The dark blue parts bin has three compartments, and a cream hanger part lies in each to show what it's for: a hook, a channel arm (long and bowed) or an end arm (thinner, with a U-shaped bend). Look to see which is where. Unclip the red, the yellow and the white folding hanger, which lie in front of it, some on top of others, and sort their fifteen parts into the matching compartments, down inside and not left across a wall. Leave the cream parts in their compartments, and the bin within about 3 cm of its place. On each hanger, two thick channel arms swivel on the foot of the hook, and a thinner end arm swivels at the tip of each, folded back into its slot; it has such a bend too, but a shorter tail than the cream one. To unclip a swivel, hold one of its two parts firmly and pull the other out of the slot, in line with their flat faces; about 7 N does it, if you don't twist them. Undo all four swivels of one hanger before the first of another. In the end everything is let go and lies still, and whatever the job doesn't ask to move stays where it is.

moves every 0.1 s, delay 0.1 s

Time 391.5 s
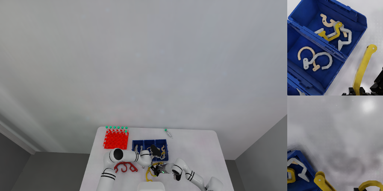C547 R512812345460589521460504408006e588744299 L507811353512598516563505423012e456696328

L498498511501495500490
R500501498 L499499511501496500490
R500501498 L499499509501498500490
L499500506500498500490
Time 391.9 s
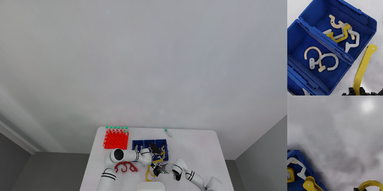C547 R512812345460589520461503408006e588744299 L506811357511598518567506426012e457696328

L499501502
hold
L500500498
hold
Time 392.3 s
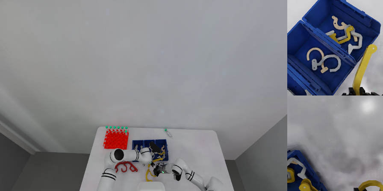C547 R512813345460589521461504408006e588744299 L506811358511598518568506427012e456696328

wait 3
R499499501500498500495 L493492499499496499490
R499499501500496500495 L488483498499492498490
R498497504500494500495 L478479505500486498490
R498496505500492500495 L472480511500483498490
R497495506500491500495 L468486515499482498490
